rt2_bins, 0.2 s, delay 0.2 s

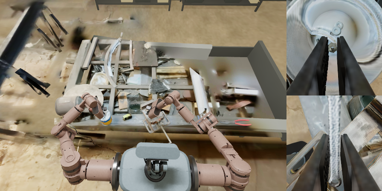R 492 35 128, 13 42 -90, 96 -29 0, 10. L 468 415 118, 5 -13 -99, -94 -34 0, 8. Camera -89 38 1318, 54 3 -84, 4 -100 -1

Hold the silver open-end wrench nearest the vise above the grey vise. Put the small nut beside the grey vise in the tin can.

0 128 134 126 130 128 133 255 128 128 114 128 128 128 251
